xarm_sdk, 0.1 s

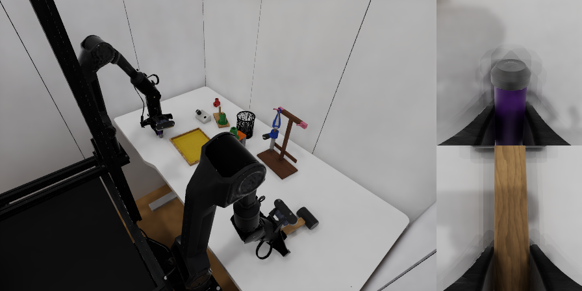R 287 -351 14, 64 -11 -76, -17 -98 0, 22. L 223 342 13, 2 10 -99, -99 16 0, 17. Camera -83 -512 696, 46 59 -67, 79 -61 0
right.set_servo_cartesian([286.7, -351.1, 14.0, 180.0, -40.5, -10.0])
right.set_gripper_position(186)
left.set_servo_cartesian([222.5, 342.3, 13.2, -179.8, 6.0, -99.1])
left.set_gripper_position(141)

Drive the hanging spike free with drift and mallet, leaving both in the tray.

right.set_gripper_position(0)
left.set_servo_cartesian([221.9, 342.8, 16.4, -179.8, 6.0, -99.2])
left.set_gripper_position(0)
